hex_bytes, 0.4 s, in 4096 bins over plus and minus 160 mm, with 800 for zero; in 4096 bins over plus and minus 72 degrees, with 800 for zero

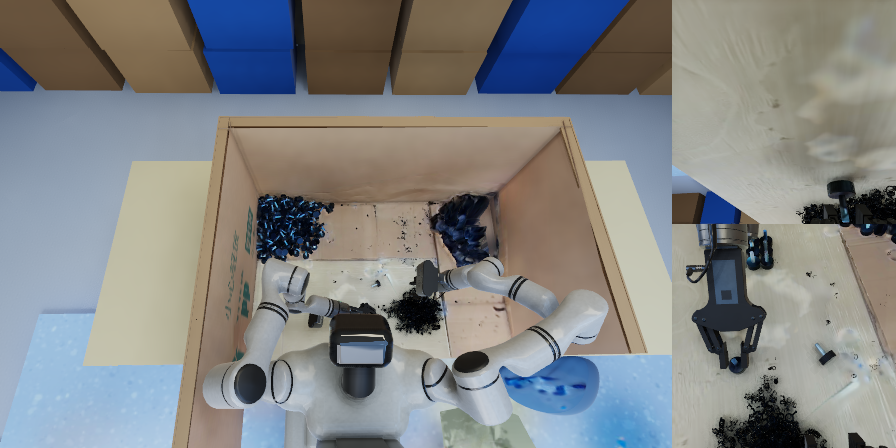R 279 1126 220, -34 94 5, 13 0 99, 31. L 159 1205 131, 80 59 -10, 13 0 99, 21. Camera 1237, 2 93 37, 100 -2 0

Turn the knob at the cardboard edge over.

8008008008008008007B280D7F98127FF7FF806FFF
